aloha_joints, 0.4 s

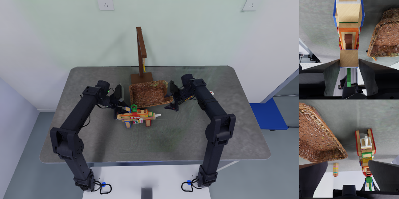R joints 10 115 103 -63 -38 -67, 411 -125 168, 7 69 -72, -99 13 3, 78. L joints -12 102 92 -63 44 69, 357 104 186, 4 -71 -70, 100 6 0, 31. Camera -92 -8 955, 56 -2 -83, -3 -100 1
[-0.218, 1.787, 1.605, -1.094, 0.761, 1.205, 0.35, 0.167, 2.015, 1.801, -1.107, -0.655, -1.168, 0.88]

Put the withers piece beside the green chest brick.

[-0.219, 1.776, 1.576, -1.070, 0.787, 1.206, 0.00, 0.167, 2.015, 1.801, -1.107, -0.655, -1.168, 0.89]
